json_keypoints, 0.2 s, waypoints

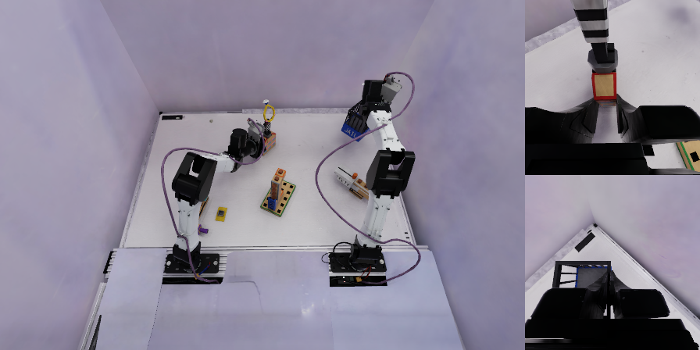R 557 -441 198, 57 -64 -51, -74 -68 1, 6. L 507 45 56, 69 -61 -38, -64 -76 5, 31. Camera -178 27 953, 51 1 -86, 0 -100 -2
{"right": {"points": [488.2, -364.5, 259.0, 566.7, -432.4, 197.4, 547.7, -449.8, 197.7]}, "left": {"points": [423.8, 118.2, 102.1, 490.6, 25.6, 57.2, 523.6, 64.7, 54.8]}}

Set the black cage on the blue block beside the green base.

{"right": {"points": [447.4, -342.6, 294.7, 529.0, -408.6, 235.6, 514.9, -422.8, 235.4]}, "left": {"points": [406.9, 122.5, 136.4, 492.1, 44.9, 101.4, 504.1, 60.9, 101.2]}}
